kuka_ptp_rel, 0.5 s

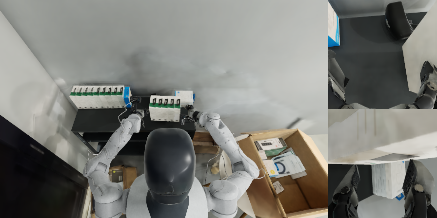R joints -39 -44 53 -98 -91 -42 8, 571 -129 128, 64 67 -38, 57 -8 82, 70. L joints 39 -58 -51 -103 47 33 -55, 602 149 124, 85 -18 -50, -17 -98 7, 117. Camera -82 -6 1125, 55 0 -83, -3 -100 -2

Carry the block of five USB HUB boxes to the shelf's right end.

R: PTP_REL {A1 -1.11, A2 6.33, A3 -4.20, A4 6.43, A5 -5.42, A6 5.40, A7 -15.54}
R: GRIP(69.9)
L: PTP_REL {A1 1.76, A2 -6.43, A3 6.42, A4 2.95, A5 5.41, A6 6.41, A7 4.13}
L: GRIP(120.2)
